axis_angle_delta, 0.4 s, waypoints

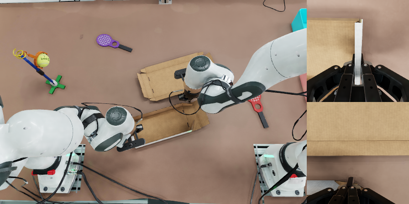R 291 -117 36, -2 0 -100, 27 -96 0, 0. L 118 176 22, 0 -1 -100, -31 95 -1, 9. Camera -65 22 1036, 33 4 -94, 1 -100 -4

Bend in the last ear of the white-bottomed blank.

right position: -4.9 1.4 1.0; rotation: 0.12 -0.52 0.85 1.9; gripper: 0.0
left position: 0.0 0.0 0.0; rotation: -0.04 -0.09 -0.99 0.5; gripper: 0.0
